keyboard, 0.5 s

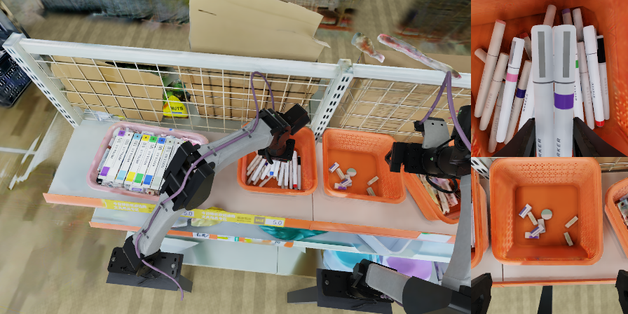R 434 605 315, 3 89 46, 99 2 -11, 90. L 150 801 429, 20 96 18, 95 -15 -26, 26. Camera 909, 2 88 47, 100 -2 0

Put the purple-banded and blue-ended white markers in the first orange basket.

L> d13 f23 s2 x6
